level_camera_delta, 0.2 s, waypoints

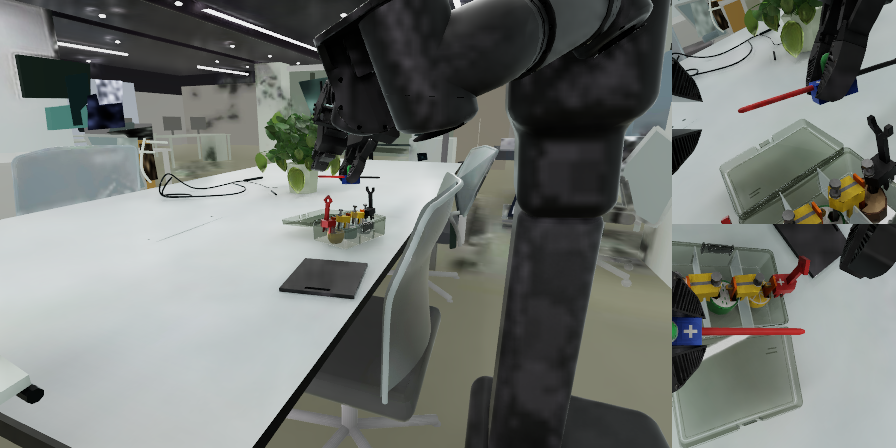R 31 161 1011, -34 78 -53, -63 23 74, 20. L -45 100 885, -31 58 76, -4 79 -61, 21. Camera 297, 0 28 96, 100 1 0

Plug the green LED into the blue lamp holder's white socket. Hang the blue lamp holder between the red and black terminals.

R505492478506495503488 L497499474497498504501
